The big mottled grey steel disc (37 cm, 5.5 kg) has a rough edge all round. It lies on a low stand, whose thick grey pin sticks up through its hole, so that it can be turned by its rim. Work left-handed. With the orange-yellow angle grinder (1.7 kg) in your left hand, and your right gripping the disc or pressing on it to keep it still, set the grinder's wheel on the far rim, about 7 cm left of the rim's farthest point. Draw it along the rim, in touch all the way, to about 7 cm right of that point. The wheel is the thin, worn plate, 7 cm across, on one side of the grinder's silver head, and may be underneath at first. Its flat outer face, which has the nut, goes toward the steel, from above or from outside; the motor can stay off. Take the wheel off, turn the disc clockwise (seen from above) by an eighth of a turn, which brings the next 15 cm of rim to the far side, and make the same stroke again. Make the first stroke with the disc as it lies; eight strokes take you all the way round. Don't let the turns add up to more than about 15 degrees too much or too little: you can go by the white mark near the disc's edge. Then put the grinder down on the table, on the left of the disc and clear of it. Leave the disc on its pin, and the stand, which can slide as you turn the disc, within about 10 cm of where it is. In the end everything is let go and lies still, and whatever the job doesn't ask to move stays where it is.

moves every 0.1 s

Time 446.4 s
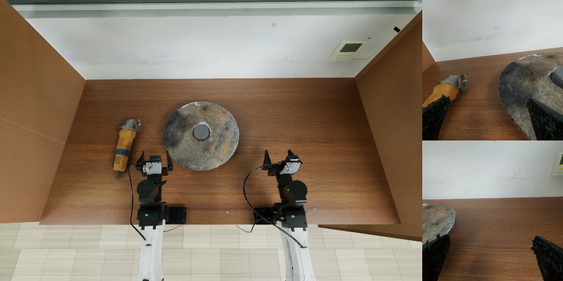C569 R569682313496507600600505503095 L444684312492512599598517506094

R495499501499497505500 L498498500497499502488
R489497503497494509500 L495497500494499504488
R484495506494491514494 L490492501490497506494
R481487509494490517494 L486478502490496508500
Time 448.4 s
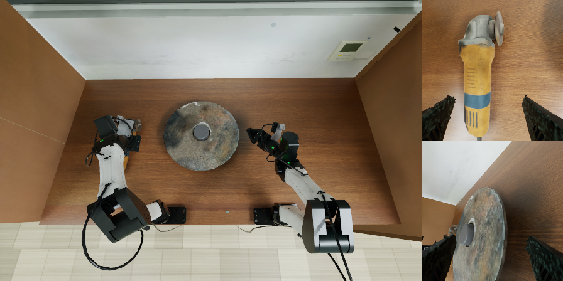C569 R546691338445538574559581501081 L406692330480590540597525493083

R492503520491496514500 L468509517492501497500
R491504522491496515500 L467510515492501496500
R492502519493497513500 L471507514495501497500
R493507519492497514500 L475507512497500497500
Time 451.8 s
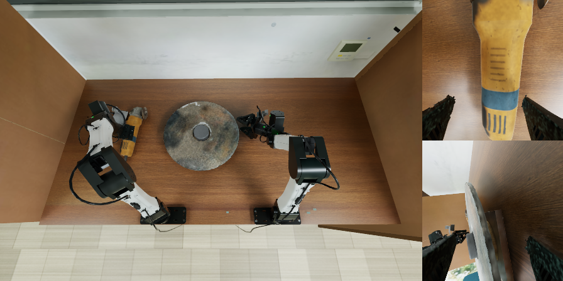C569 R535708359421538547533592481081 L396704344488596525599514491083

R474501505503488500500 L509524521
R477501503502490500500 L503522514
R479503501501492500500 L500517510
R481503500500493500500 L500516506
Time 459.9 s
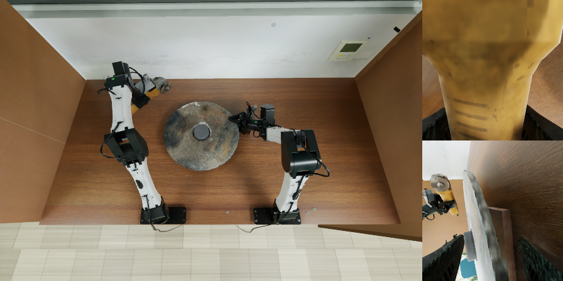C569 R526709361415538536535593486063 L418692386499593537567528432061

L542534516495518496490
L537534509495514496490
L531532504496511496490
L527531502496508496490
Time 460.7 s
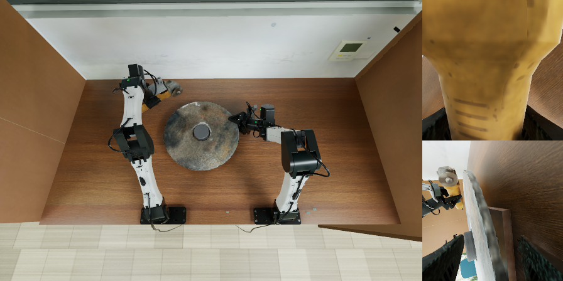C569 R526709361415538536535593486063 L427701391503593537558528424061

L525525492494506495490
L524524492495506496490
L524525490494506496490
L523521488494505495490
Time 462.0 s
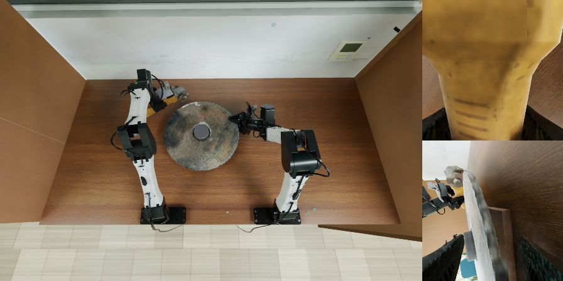C569 R526709361415538536535593486063 L435708389509594532555523420061

L499499498
L496499499
L496498500
L497498500
L498498500
L499498501
L499498501
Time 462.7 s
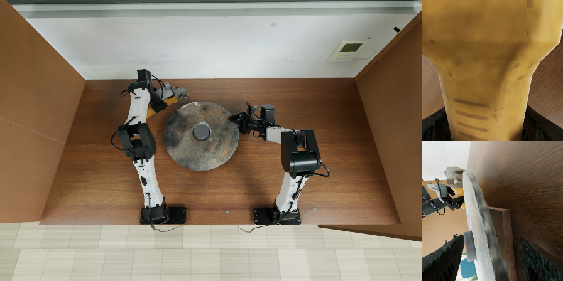C569 R526709361415538536535593486063 L435709388509594531554521419061

L499498501
L499498501
L499498501
R500500500501500500460 L509499497500506498490
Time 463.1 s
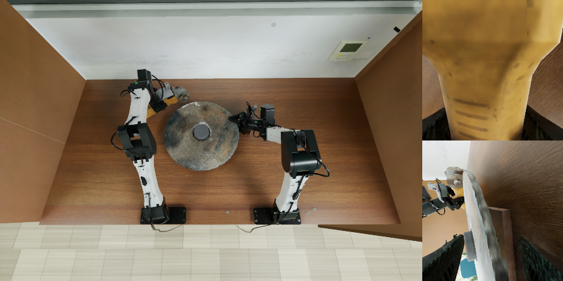C569 R526709361415538536535593486053 L435709388509595531554521419061

R500500500501500500460 L519500493498511495490
R500500500500500500460 L526501490497514494490
R500499499500500500474 L528502488496514493490
R500499499499500500475 L529500495499513494490
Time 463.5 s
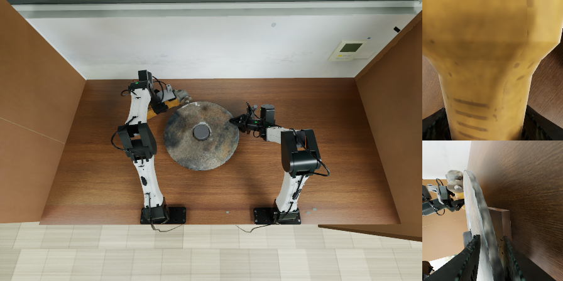C569 R526709361415537537535593487025 L438709385515595526547517414061

R500499499499500500475 L529500498501512495490
R500499499499500500475 L531497504504513496490
L536495509506516497490
L544492515510520499490
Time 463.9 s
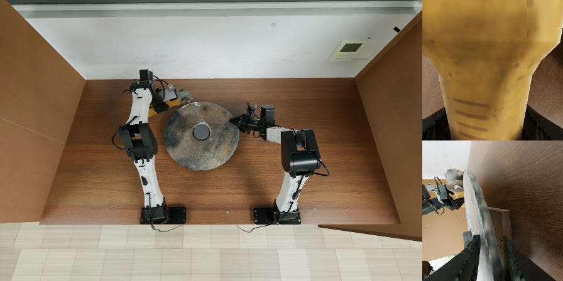C569 R526709361415537537535593488025 L440709388514594530542522412061

L550488520513523500490
L556486522515525501490
L557485521515525502490
L557485517514525502490
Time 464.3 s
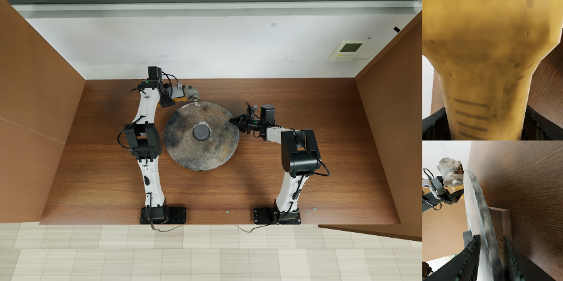C569 R526709361415537536535593488025 L450705396515589542524538411061

L555485514513524502490
L553485511512523502490
L553485509511522503490
L554485507511521502490
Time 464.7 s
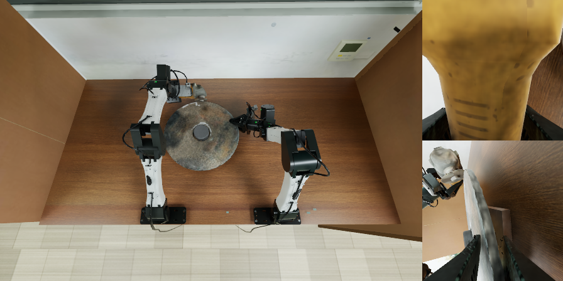C569 R526709361414537536535593487025 L459703401517585550507550413061

L556484506510521502490
L559485503510521502490
L560484502510521501490
L563485500510523501490
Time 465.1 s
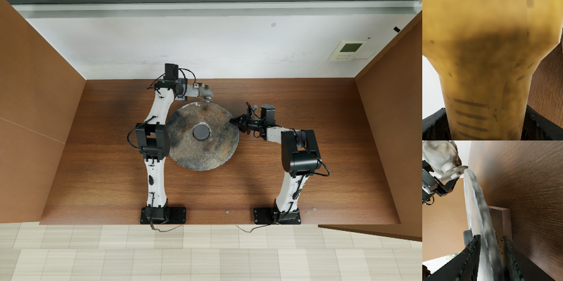C569 R526709361414537536535593487024 L468700404520581555493557418061

L564485497509523501490
L563486494508523500490
L561487493508523500490
L549484496508518500490
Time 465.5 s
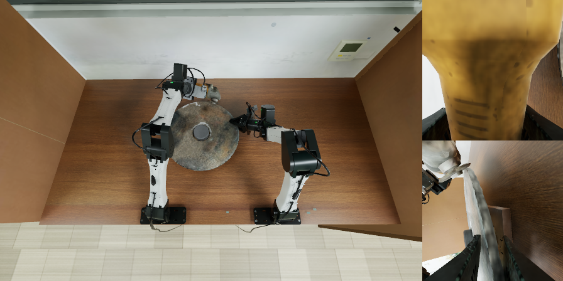C569 R526709361414537535535593487024 L479698405525578558479563425061

L539481498508513500490
L526476504508505496490
L514470509508498492490
R502501500498506499490 L499470513507492490490
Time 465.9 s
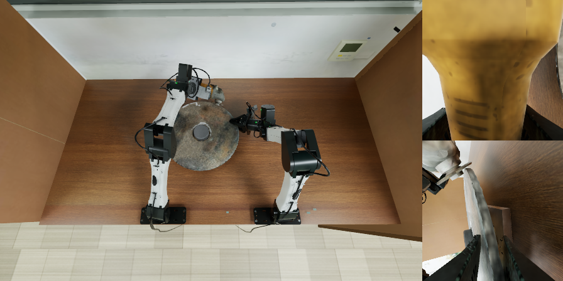C569 R526709361414537535535593487024 L484697405528576559475565428061

R505502499497510499490 L485469518507486489490
R508504492496516499490 L472473516505483490490
R510504487493520500490 L459478515503480491490
R512505482491524501490 L449483512500478492490
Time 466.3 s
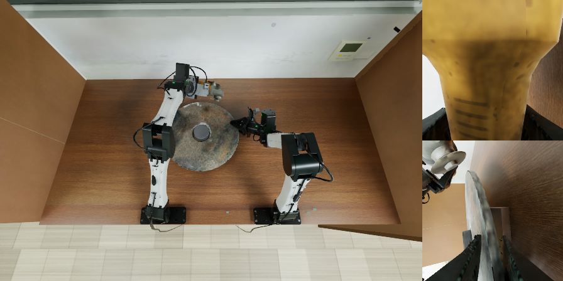C569 R527709358418536545535593489023 L480697406527575560488565425061

R513506481491527501490 L444487508498477493490
R511507484489522503490 L457487506499481494490
R511507480487522505490 L461487504499482494490
R510508478488524506490 L465490501498483493490
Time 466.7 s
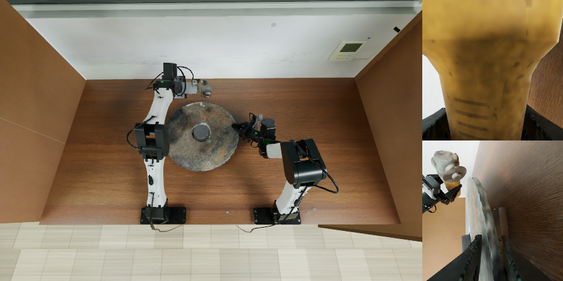C569 R529708354429536560536592486022 L464699406517579558505558419061

R510508478488523506490 L471491499498485493490
R510508475488526508490 L471493497497485493490
R510508472489528508490 L465495494496484494490
R510508477489524509490 L471494495497486495490
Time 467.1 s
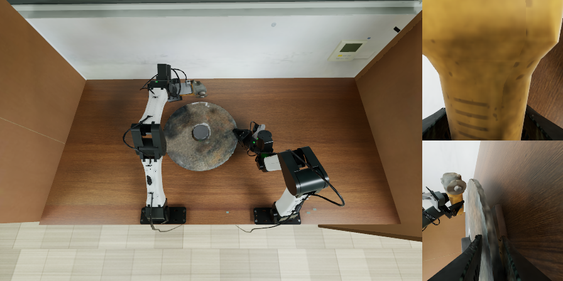C569 R529708347443537573533592480021 L456702402515584552518550415061

R509507476490524510490 L471494496497486495490
R508507473491526511490 L473495495497486495490
R506507468491528511490 L475498491495486495490
R504506467492528512490 L475499491495485495490
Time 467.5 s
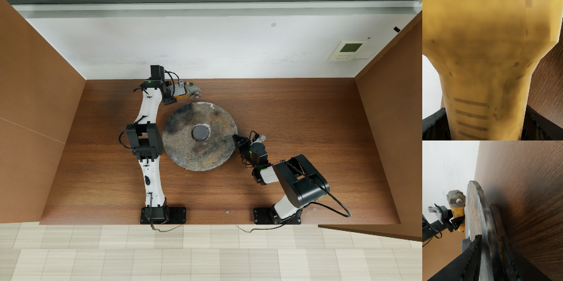C569 R529708339459537584529592474021 L449704399512588546529541414061

R501505470493525513490 L475499490495485495490
R499505471494522513490 L475501488494485495490
R493505474494514513490 L474503486493484495490
R487505476494507513490 L474505483491483494490
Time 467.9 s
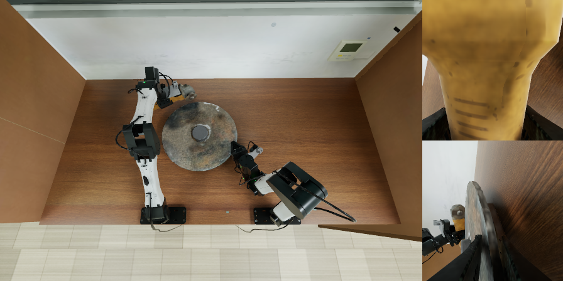C569 R527708331476536590523592469022 L442707393511592538542531415061

R489504482495502512490 L475506481491484495490
R491503487495499512490 L476506480491486496490
R486503488494490511540 L483503488495490497490
R480503488493483510540 L490501493497494498490
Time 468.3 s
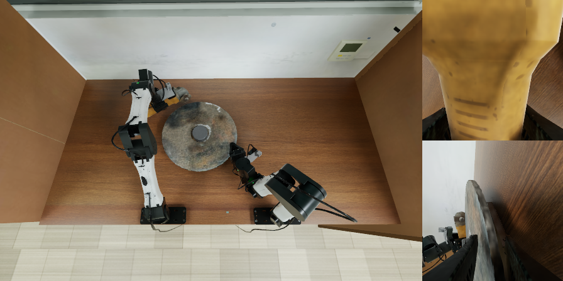C569 R524708329475536590517593467045 L436709388510595531552522418061

R483501494495478508530 L496500497499496499490
R494505502497476501500 L500500498
R502505510499475498500
R501503513502472496500
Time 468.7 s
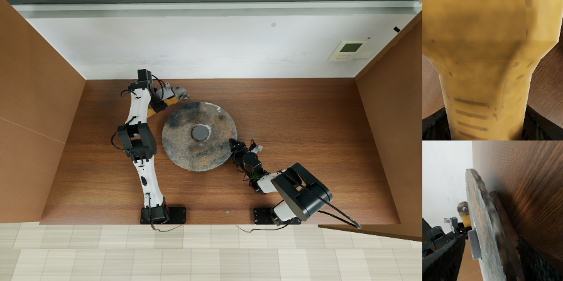C569 R524707332459537583514593466060 L435709388509595531554521418061

R498503515504470495500
R498507515503469494500
R498509515503468494500
R498506517505468495500 L500497500
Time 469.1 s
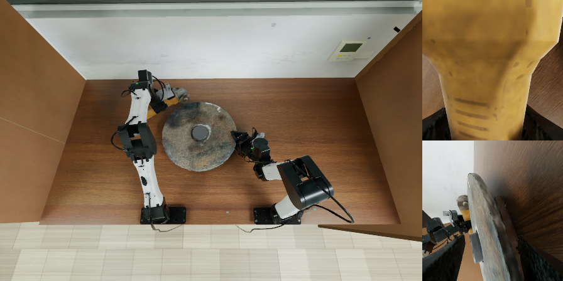C569 R527706342444538574521593469061 L435710387510595530555520419061

R497505518506468496500 L500496501
R497505517506469497500 L500495501
R496505517507470498500 L500496501
R497505516507471498500 L500497501
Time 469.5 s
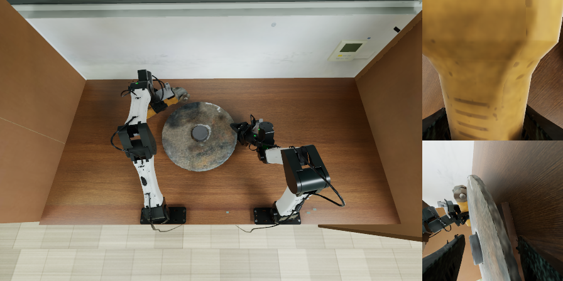C569 R527706351429539559529592474061 L435709388509595531555521419061

R498505507507477499500
R498505506508479499500
R499508505506481499500
R501510508506483500500
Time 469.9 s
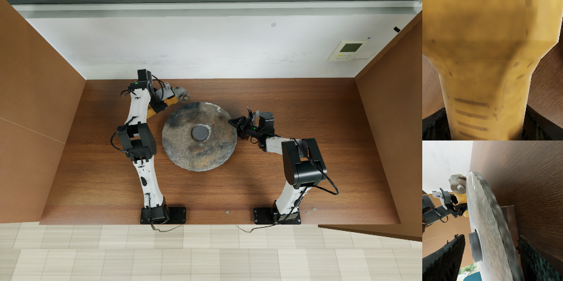C569 R525706356421539547533592480061 L435708388509595531555521419061

R503509504507486500500
R504510502505489501500
R504511502503490501500
R505512504502491501500
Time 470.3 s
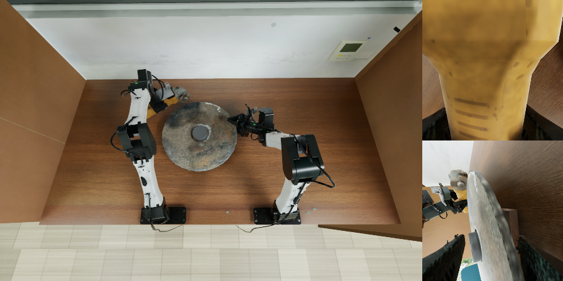C569 R524706359418539542535592483061 L435708388509595531555521419061

R506512505502492501500
R507512505502492501500
R507512504502493501500
R507511501503494501500
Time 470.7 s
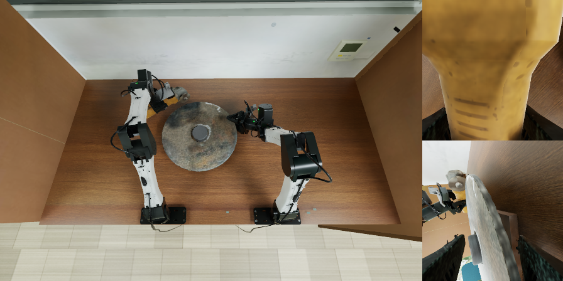C569 R524706361417540539535592482061 L435708388509595531555521419061

R507511498503494501500
R507511497503495501500
R507511497503495502500
R508511497503495502500
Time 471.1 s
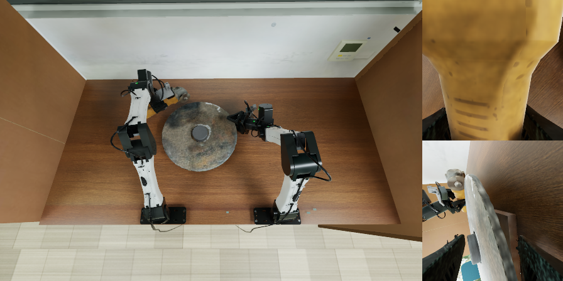C569 R524708361416540538536592483061 L435708388509595531555521419061

R506509498503496501500
R503504498503496501500
R500500498503497501500
hold
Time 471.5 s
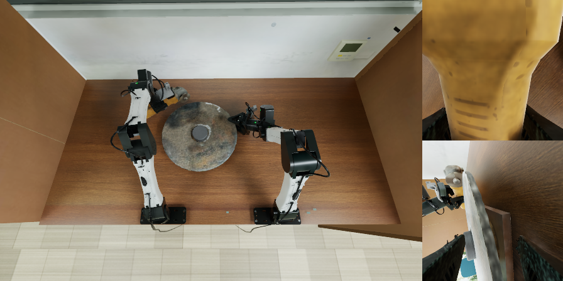C569 R525709361415538536535593486061 L435708388509595531555521419061

hold
hold
hold
R500501501499501500460 L504501496499506498490
